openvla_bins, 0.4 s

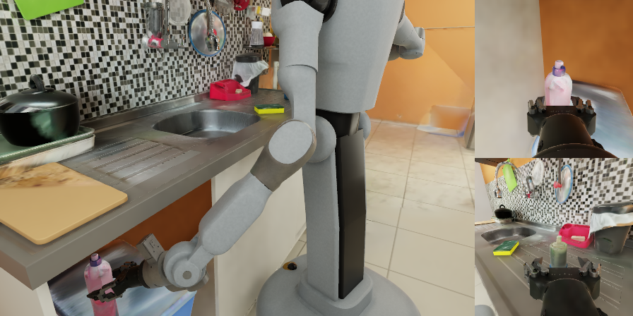R 305 -392 1582, -95 30 -4, -15 -36 92, 88. L -363 334 805, -86 33 39, 28 -35 89, 69. Camera 304, 0 -93 -37

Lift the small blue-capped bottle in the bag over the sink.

106 135 127 128 128 128 211 128 128 128 128 128 128 198
